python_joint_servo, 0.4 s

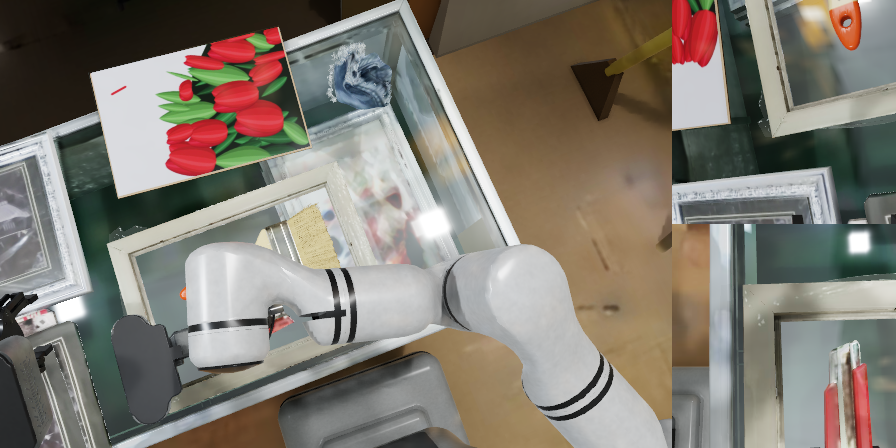R joints 114 97 -123 -50 96 92 -13, 290 133 52, 1 18 -98, 100 -1 1, 34. L joints -34 -35 85 94 -100 -93 74, 376 336 132, 41 -9 -91, -88 20 -42, 62. Camera 248 1 755, 18 -7 -98, -36 -93 0
right.servo_j([1.993, 1.698, -2.146, -0.877, 1.669, 1.607, -0.229])
right.gripper.move(0.034)
left.servo_j([-0.601, -0.617, 1.485, 1.645, -1.747, -1.624, 1.287])
left.gripper.move(0.062)

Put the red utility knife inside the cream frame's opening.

right.servo_j([1.966, 1.740, -2.165, -0.881, 1.649, 1.567, -0.238])
right.gripper.move(0.000)
